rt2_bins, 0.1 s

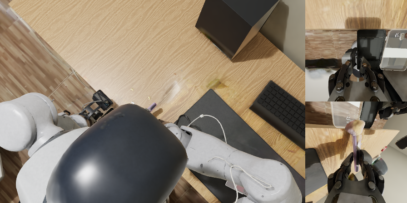R 229 94 57, -2 62 -79, -24 76 60, 18. L 108 212 -7, 36 0 -93, 0 -100 1, 1. Camera 143 -32 1275, 12 12 -99, 70 -72 0

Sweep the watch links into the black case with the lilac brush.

0 138 131 131 128 127 130 255 128 128 128 128 128 128 255
